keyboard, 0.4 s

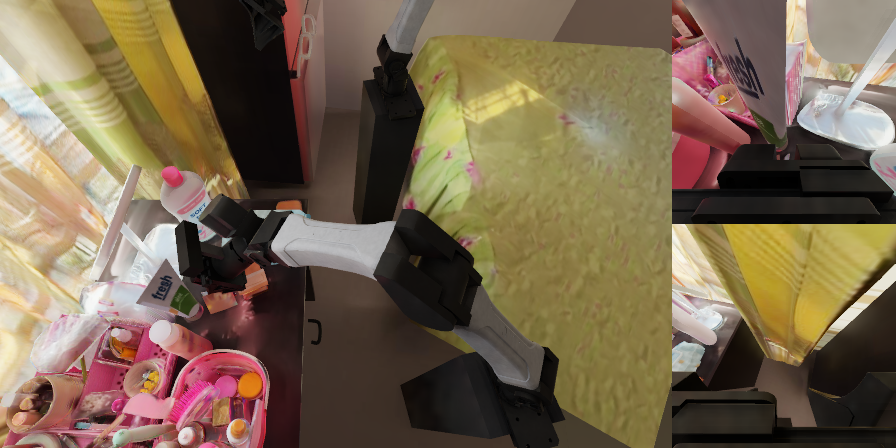R -167 486 729, -71 69 -16, -22 0 98, 74. L -239 685 214, -74 58 -33, -33 11 94, 2. Camera 714, 0 88 47, 100 0 0

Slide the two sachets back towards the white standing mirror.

L> z36
